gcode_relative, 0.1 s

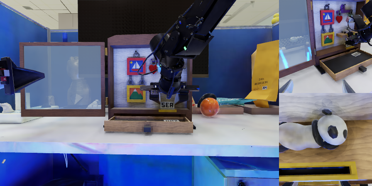R 543 -109 75, 80 -7 -59, -9 -100 -1, 45. L 333 206 148, 81 -59 6, -59 -81 1, 55. Camera -39 -17 124, 100 0 -3, 0 -100 0

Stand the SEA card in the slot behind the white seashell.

T1 G91 G1 X-0.8 Y-0.6 Z-1.1 A-0.1 B-1.5 C-0.1 S0.0
T2 G91 G1 X0.0 Y0.0 Z0.0 A0.0 B0.0 C0.0 S56.3
